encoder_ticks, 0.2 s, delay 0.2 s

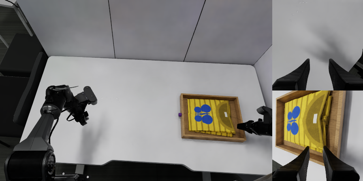R joints -42 105 -57 41 62 -68, 293 -408 83, 31 52 -80, 7 -85 -52, 26. L joints 4 83 -56 -10 62 65, 274 294 148, 9 -14 -99, -82 -57 1, 38. Camera -50 50 960, 49 3 -87, 7 -100 0
1571,3245,1400,2516,2758,1272,26,2096,2996,1407,1931,2748,2789,38

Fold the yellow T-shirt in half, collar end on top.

1645,3089,1325,2353,2778,1523,34,2096,2996,1407,1931,2748,2789,39
